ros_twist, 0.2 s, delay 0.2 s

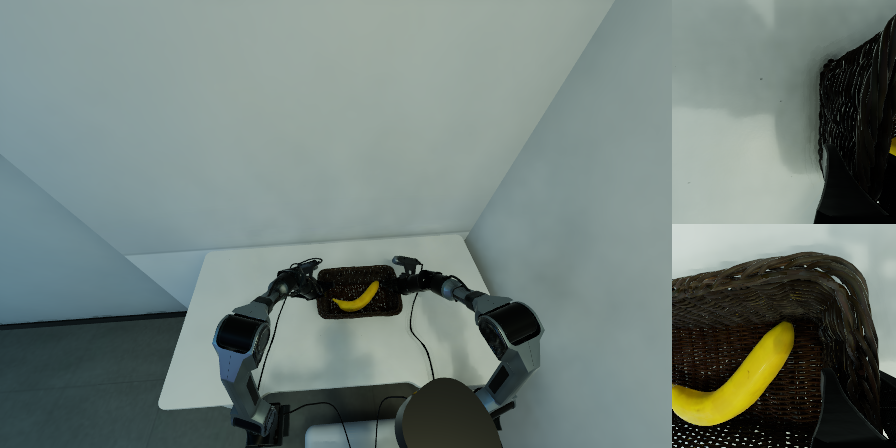R 371 -140 76, 36 30 -88, 3 -95 -31, 22. L 358 135 76, 17 -34 -93, 2 -94 34, 21. Camera -57 68 962, 65 0 -76, -5 -100 -3

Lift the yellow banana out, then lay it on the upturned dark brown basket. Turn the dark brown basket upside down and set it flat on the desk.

right_twist: {linear: {x: -0.004, y: 0.002, z: 0.000}, angular: {x: -0.01, y: 0.01, z: 0.01}}
right_gripper: {position: 0.048}
left_twist: {linear: {x: 0.000, y: -0.002, z: 0.000}, angular: {x: 0.00, y: 0.01, z: -0.02}}
left_gripper: {position: 0.048}
